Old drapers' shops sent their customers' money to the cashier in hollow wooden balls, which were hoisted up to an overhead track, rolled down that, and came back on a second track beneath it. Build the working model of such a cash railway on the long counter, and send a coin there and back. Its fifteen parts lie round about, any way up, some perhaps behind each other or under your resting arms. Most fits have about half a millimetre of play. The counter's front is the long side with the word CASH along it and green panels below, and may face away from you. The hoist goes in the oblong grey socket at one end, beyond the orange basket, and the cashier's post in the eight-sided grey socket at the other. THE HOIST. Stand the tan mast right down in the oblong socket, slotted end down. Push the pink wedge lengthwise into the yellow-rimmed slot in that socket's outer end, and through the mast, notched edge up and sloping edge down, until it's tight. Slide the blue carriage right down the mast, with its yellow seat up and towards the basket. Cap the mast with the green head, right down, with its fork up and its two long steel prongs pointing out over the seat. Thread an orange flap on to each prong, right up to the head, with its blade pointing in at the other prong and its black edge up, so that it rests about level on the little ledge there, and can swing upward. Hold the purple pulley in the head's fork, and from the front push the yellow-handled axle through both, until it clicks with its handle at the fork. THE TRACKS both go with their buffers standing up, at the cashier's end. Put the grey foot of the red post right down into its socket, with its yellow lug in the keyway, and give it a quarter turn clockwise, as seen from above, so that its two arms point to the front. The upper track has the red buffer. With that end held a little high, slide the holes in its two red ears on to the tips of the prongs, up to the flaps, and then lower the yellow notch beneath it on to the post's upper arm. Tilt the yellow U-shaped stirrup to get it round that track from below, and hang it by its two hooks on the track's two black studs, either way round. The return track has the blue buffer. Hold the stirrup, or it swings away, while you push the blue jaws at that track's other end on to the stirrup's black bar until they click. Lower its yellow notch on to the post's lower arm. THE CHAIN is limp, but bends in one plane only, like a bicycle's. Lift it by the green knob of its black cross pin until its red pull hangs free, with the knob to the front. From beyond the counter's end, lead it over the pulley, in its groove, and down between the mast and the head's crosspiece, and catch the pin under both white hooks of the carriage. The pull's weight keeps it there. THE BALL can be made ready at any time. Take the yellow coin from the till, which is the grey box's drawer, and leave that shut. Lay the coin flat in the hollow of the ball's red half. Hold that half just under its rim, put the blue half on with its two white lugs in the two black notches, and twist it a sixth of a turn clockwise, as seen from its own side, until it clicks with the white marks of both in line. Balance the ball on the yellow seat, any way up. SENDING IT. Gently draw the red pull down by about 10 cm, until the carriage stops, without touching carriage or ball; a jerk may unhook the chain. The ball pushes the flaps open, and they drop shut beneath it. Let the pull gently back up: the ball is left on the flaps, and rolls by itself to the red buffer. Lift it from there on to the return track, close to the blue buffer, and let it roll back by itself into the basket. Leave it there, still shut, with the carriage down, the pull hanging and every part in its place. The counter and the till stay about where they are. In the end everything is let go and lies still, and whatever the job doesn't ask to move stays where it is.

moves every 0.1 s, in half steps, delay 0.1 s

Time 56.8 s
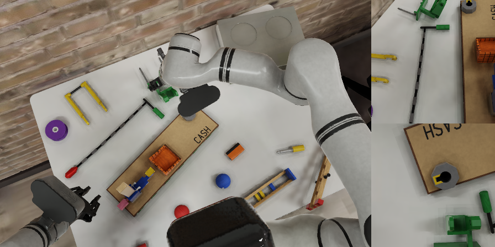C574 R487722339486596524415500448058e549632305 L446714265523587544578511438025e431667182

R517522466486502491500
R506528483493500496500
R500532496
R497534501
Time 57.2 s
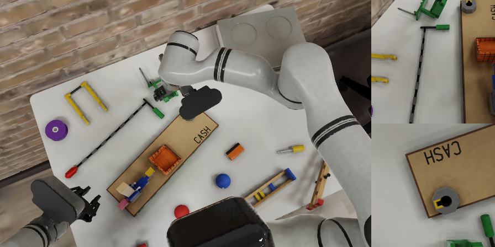C574 R490726334491598516415500448058e547634304 L446714265523587544578511438025e431667182

R496536502
R496536502
R497532501
R497528498
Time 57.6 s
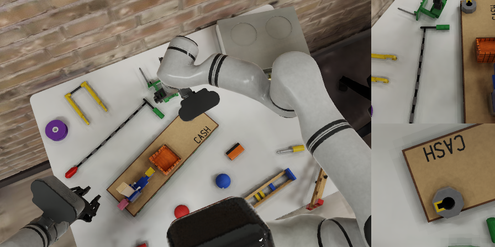C574 R489733335491598516415500448058e544637302 L446714265523587544578511438025e431667182

R498516499498500499460
R498506499498500499460
R497498498499500502460
R498498496499500502460
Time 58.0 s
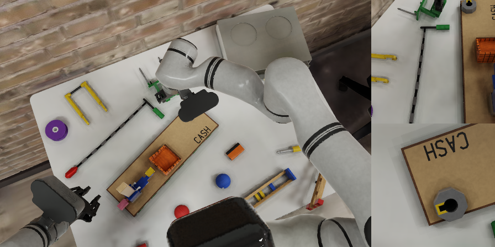C574 R489736335491598515415500448043e542639300 L446714265523587544578511438025e431667182

R500500500500502500460
R501500503500502500460
hold
hold
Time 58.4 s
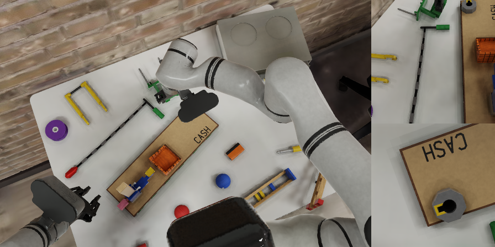C574 R489736335491598515414500448043e543639300 L446714265523587544578511438025e431667182

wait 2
R498484499
R500470500
R502456497497504501490
R502450489494510501490
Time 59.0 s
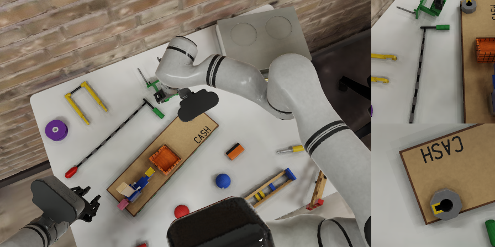C574 R489732335491599514414499449043e544637302 L446714265523587544578511438025e431667182

R496446465485524505490
R495442445477534507490
R491426428472542506490
R488412421469546504490
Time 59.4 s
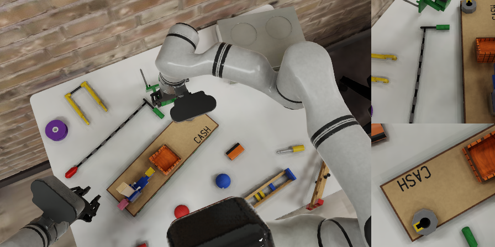C574 R488721325489599503406490468043e546632304 L446714265523587544578511438025e431667182

R481404422470546502490
R479404425473544502490
R471404422476542501490
R470406424478542498490
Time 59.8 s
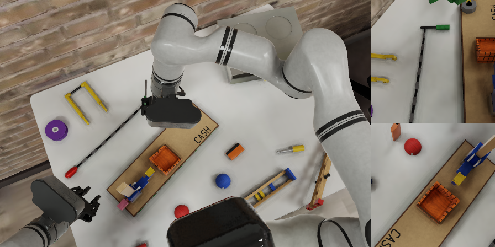C574 R484702308485598486401486505043e547624306 L446714265523587544578511438025e431667182

R463410420480540494490
R461416416481540493490e461472483
R454430405485542490490e454478476
R453448399490540489490
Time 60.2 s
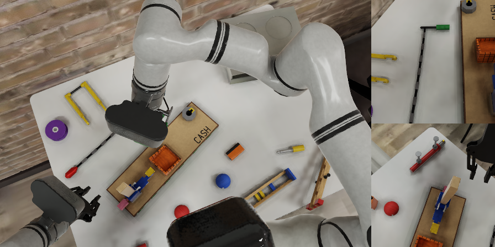C574 R476684291483596477409493540043e541617303 L446714265523587544578511438025e431667182

R451468393496534491490
R455482396498532492490
R468498420502522494490
R479506447505512496490
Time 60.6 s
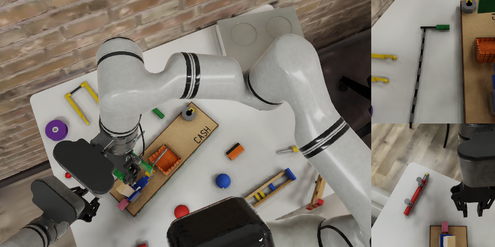C574 R466678271483596478423501563043e531614297 L446714265523587544578511438025e431667182

R491516477504506498490
R496522491
R502516501
R502506501
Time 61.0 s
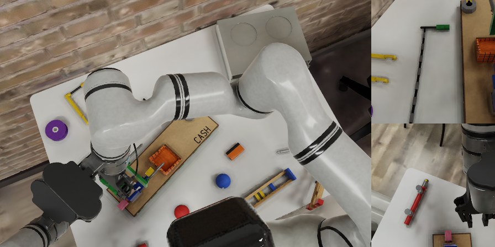C574 R464681266483597480425501566043e528614294 L446714265523587544578511438025e431667182

hold
hold
R501502503498504499490
R501504503498506499490
R501508503
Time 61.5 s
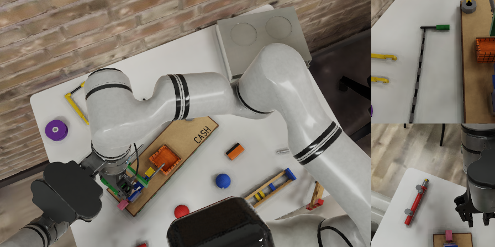C574 R464681266483596480426501568043e528615294 L446714265523587544578511438025e431667182

R502510501500502500490
R502512501
R500512500
R502512501
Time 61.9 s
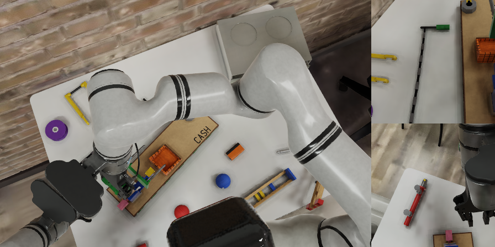C574 R464683266483596480427502569043e528616295 L446714265523587544578511438025e431667182

R502510501
R500512500
R500516500
R500512500
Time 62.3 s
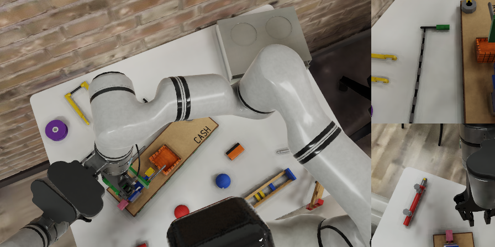C574 R465685266483596479427502569043e528617295 L446714265523587544578511438025e431667182

R502512501
R500514500
R502514501
R500512500
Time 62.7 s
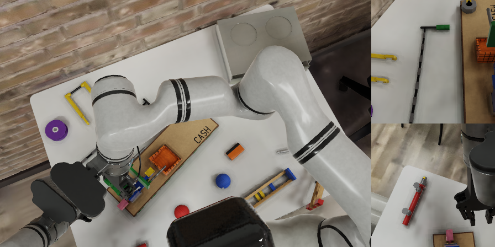C574 R465688266483596480427502569043e529618295 L446714265523587544578511438025e431667182

R500512500
R500512500
R502510501
R502506501
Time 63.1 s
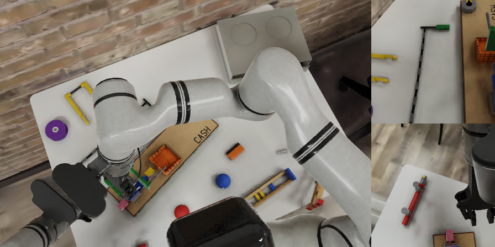C574 R465690266483596479427502569043e529620295 L446714265523587544578511438025e431667182

hold
R500500500
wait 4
R500500500500500500514
R500500500500500500510
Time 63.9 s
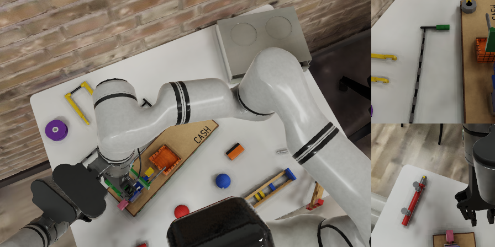C574 R464690266483596480427502569043e529620295 L446714265523587544578511438025e431667182

R500500500500500500509
hold
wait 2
R511504512
R521508523
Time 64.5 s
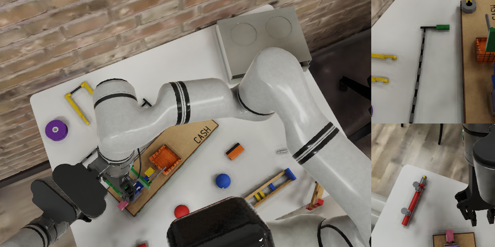C574 R465690266483596479427502569052e530620296 L446714265523587544578511438025e431667182

R536514537498500499474
R544516542498500499474
R565510539487500499483
R594510543477500495485
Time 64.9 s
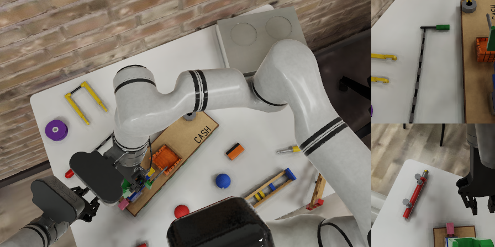C574 R470691270481595475426502567043e537624300 L446714265523587544578511438025e431667182

R620516538468500494484
R633522525463498498484
R611530497464498508494
R600544485471498512500
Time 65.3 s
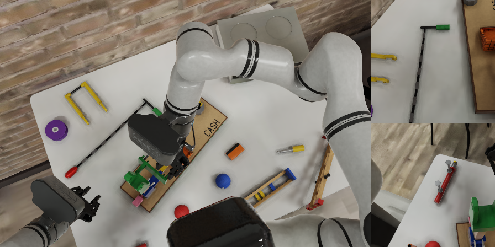C574 R493695276482587455423517562027e557633307 L446714265523587544578511438025e431667182

R584568473475498517500
R500500500500500500500
R500500500500500500500
R498498492499492513500
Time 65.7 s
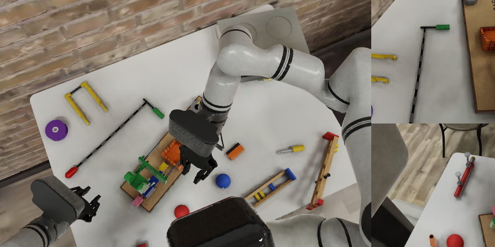C574 R503701274479581446421518559027e572642306 L446714265523587544578511438025e431667182

R523520498
hold
hold
hold
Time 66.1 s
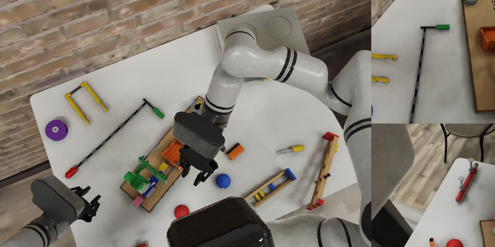C574 R504702273477580444420517557027e573643306 L446714265523587544578511438025e431667182

R502494515502500501495
R504490531503502502495
R507494552507504504500
R507496564509504508500
R505516560510504506500
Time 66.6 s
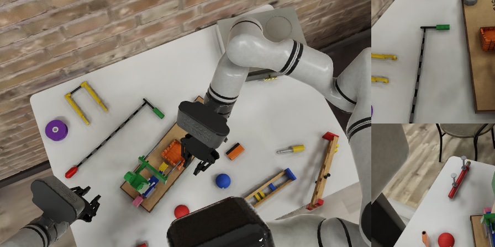C574 R505700280474581447420512559023e575642306 L446714265523587544578511438025e431667182

R501536548510504506500
R496560533508504505500
R493578522507504504500
R493588512505502503500
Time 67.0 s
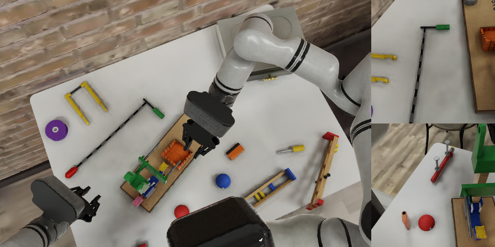C574 R504709290469583454421504561023e577644305 L446714265523587544578511438025e431667182

R491588506503502502500
R491584499
R490578494499502502500
R489558488
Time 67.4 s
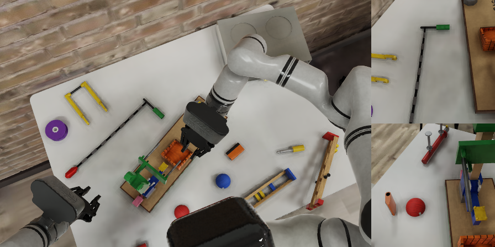C574 R502726292467584457422501562023e576651301 L446714265523587544578511438025e431667182

R491540485
R489532484
R490532482
R489528484
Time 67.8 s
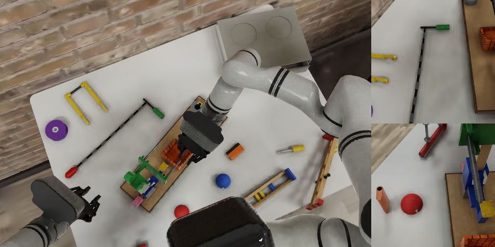C574 R500735289466583457422501563023e573656298 L446714265523587544578511438025e431667182

R491524485
R496514491501500498477
R499506494500498500477
R501502498500500500488
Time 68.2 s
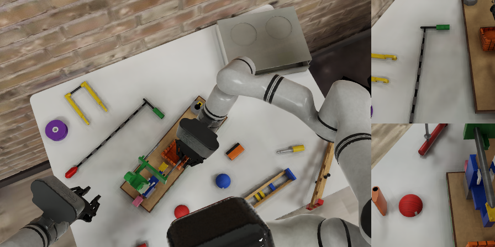C574 R499738287466583457422501562008e572658297 L446714265523587544578511438025e431667182

hold
hold
hold
hold
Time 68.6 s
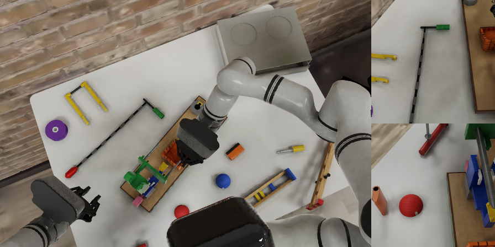C574 R499738287466583457422501562004e572658297 L446714265523587544578511438025e431667182

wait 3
R497500498
R495500497
R488500493
R482500491500504500497
R477500488
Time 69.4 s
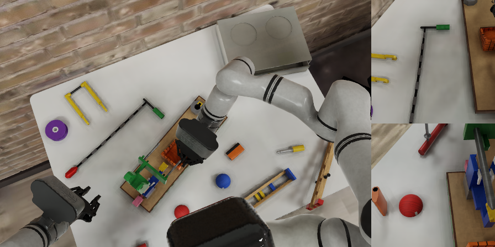C574 R499738287467584457422502563004e571657297 L446714265523587544578511438025e431667182

R472500485
R500500500500500500496
R500500500
R510500504
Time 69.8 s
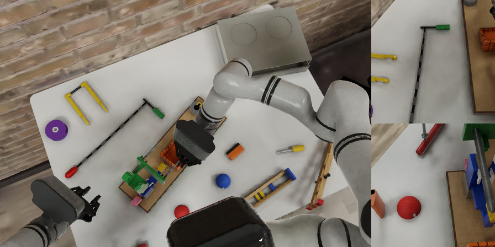C574 R498738287467585458423502564004e571658297 L446714265523587544578511438025e431667182

R510500504
R510500504
R507500504
R507500504
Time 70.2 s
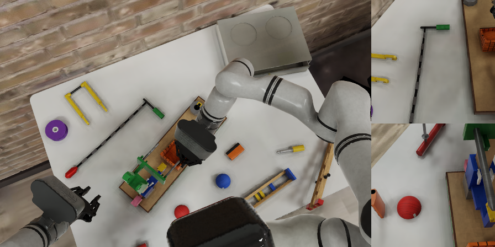C574 R498738287466584458423501564004e572658297 L446714265523587544578511438025e431667182

R507500504
R508500503
R507498504
R508494505
R505494503
R498494499500502500497
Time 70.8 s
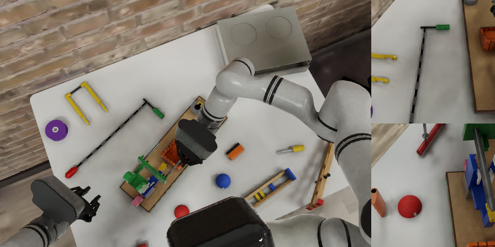C574 R499738287467584458423502564004e572658297 L446714265523587544578511438025e431667182

R490494496
R485494493499502502497
R485494493
R481494493499502502496
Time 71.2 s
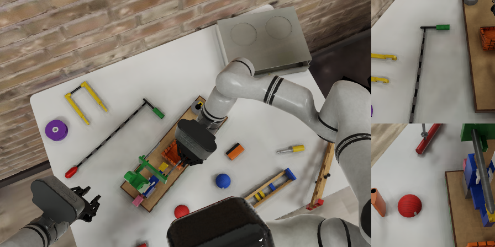C574 R499738287467585458424502565005e572658297 L446714265523587544578511438025e431667182

R476494489
R478494491
R500500500500500500496
R500500500
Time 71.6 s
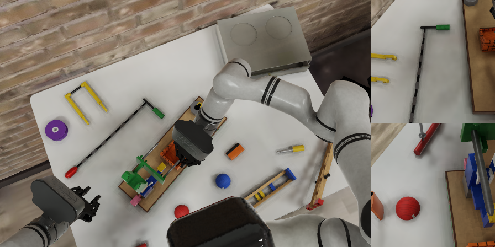C574 R498738287468585459424503565004e571658297 L446714265523587544578511438025e431667182

hold
hold
R498498499500500500514
R498498499500500500506
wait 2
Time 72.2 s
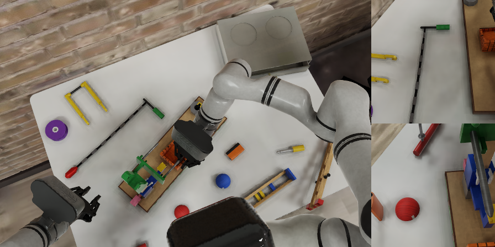C574 R498738286468585459425503566011e571658297 L446714265523587544578511438025e431667182

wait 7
R498500499
R495500497
R492498497
R490498496
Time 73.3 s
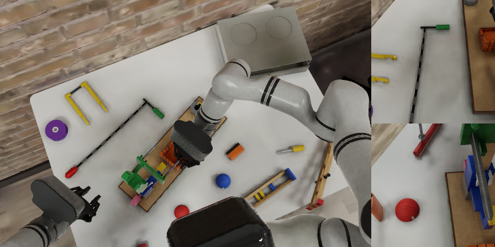C574 R497738286468585459424503565010e571657297 L446714265523587544578511438025e431667182

R490500496
R489500495500502500500
R487500494
R482498491501502503500
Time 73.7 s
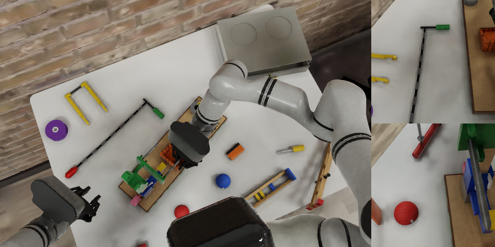C574 R496738286468586459425504566010e570657297 L446714265523587544578511438025e431667182

R478498491
R473496487498504503500
R500500500500500500500
R500500500500500500500
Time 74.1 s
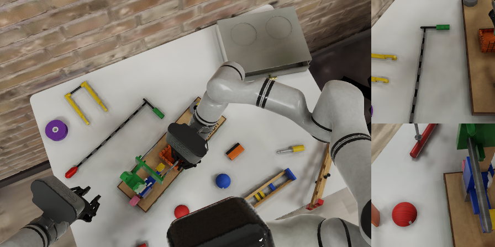C574 R495738285469586460425504566010e569658297 L446714265523587544578511438025e431667182

hold
hold
hold
hold
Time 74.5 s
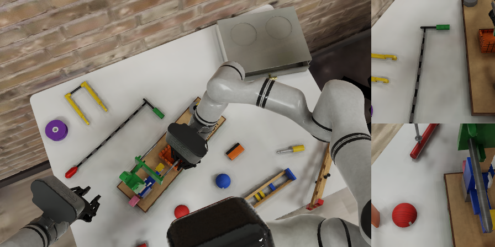C574 R495738285469586460425504567010e569657297 L446714265523587544578511438025e431667182

R497500498
R495500497
R492500497
R489500495
R487498494
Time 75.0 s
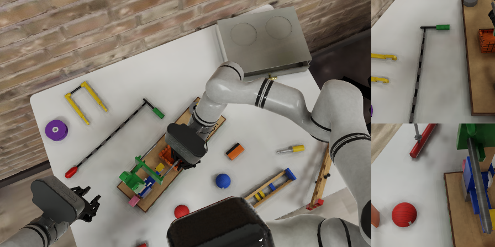C574 R495739285470586460426505567010e568657297 L446714265523587544578511438025e431667182

R485496493501502503500
R484496492
R482496491
R479496492
